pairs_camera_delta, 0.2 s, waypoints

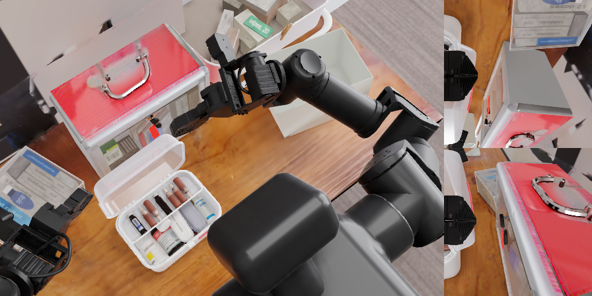R -102 -40 1199, -71 40 58, 62 -2 78, 0. L -288 101 1129, 24 -35 91, 45 -79 -42, 0. Camera 1305, 0 -41 -91

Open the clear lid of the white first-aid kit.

R: position x=-4 y=-10 z=+5 rotation rx=-0.3 ry=-0.8 rz=-0.4 | L: position x=-10 y=-1 z=+4 rotation rx=-0.1 ry=+0.8 rz=+0.5
